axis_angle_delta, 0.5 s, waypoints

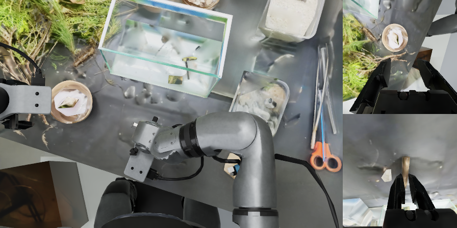R 206 14 18, 3 -1 -100, 39 92 0, 12. L 257 251 158, 4 -23 -97, -100 -2 -4, 55. Camera 146 5 850, 15 -4 -99, 1 -100 5

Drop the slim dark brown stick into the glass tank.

right position: 5.0 -0.8 10.9; rotation: 0.39 -0.11 -0.91 15.9; gripper: 0.6
left position: 0.0 0.0 0.0; rotation: 0.46 0.46 0.76 0.4; gripper: 5.5
